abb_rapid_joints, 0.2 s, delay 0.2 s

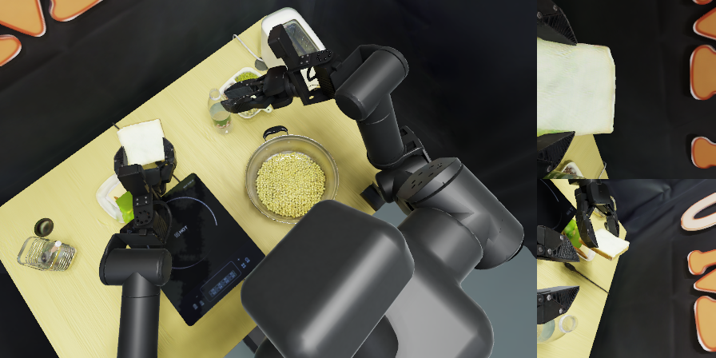R joints -12 -20 -13 -138 -23 87 40, 486 -164 313, 61 65 -45, 61 -75 -25, 30. L joints -21 34 -39 -108 37 22 15, 584 52 219, 87 -44 -24, -46 -89 -5, 98. Camera 122 33 984, 22 -19 -96, -66 -75 0
T_ROB_R: MoveAbsJ [-12.2,-19.5,-13.4,-138.1,-23.0,87.3,40.1], vmax, fine, tool0;
T_ROB_R: g_MoveTo 30.4;
T_ROB_L: MoveAbsJ [-20.8,33.6,-39.4,-107.8,36.9,22.4,14.9], vmax, fine, tool0;
T_ROB_L: g_MoveTo 98.3;

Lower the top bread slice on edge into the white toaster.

T_ROB_R: MoveAbsJ [-20.4,-20.0,-8.5,-129.0,-31.0,84.6,36.5], vmax, fine, tool0;
T_ROB_R: g_MoveTo 30.1;
T_ROB_L: MoveAbsJ [-21.6,33.4,-42.9,-102.3,28.5,8.2,6.3], vmax, fine, tool0;
T_ROB_L: g_MoveTo 96.9;
